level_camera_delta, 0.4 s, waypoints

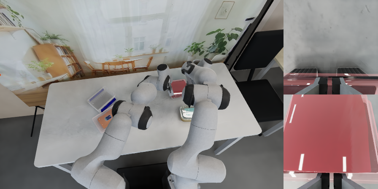R 354 1128 829, -31 95 -3, -17 -2 99, 5. L 203 1128 806, 30 95 7, -16 -2 99, 6. Camera 1182, -2 83 55, 100 2 0

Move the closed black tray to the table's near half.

R491472498498500500502 L509471500498499500501
